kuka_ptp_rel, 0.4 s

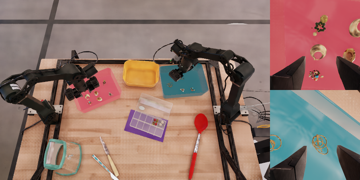R joints -51 109 70 -49 2 -2, 268 -254 43, 4 0 -100, 65 -76 2, 38. L joints 40 85 44 -49 -1 -80, 141 291 47, 1 0 -100, 50 -86 1, 40. Camera -294 14 1052, 41 0 -91, 0 -100 0

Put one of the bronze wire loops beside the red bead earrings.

R: PTP_REL {A1 -0.21, A2 2.49, A3 -2.94, A4 5.40, A5 0.00, A6 -0.20}
R: GRIP(38.1)
L: GRIP(40.6)
